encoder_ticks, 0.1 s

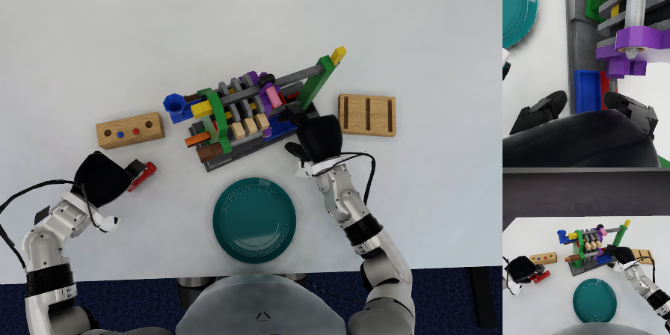R joints -17 -31 34 4 -33 12 -14, 359 -71 53, 34 54 -77, 78 29 55, 47, tips -14 52 126, -16 109 124, -48 41 56. L joints 4 52 7 10 61 -49 3, 261 267 46, 17 7 -98, 63 -77 6, 32, tips 9 56 124, 11 97 131, 47 35 55. Camera 155 15 692, 20 -1 -98, -3 -100 1
1854,1694,2440,2095,1669,2188,1887,47,-14,52,126,-16,109,124,-48,41,56,2093,2638,2124,2161,2740,1494,2084,32,9,56,124,11,97,131,47,35,55

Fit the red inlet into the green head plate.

1854,1694,2440,2095,1669,2188,1887,51,-14,53,126,-16,109,124,-48,41,56,2093,2644,2128,2155,2724,1490,2070,14,9,56,124,11,98,131,47,35,55
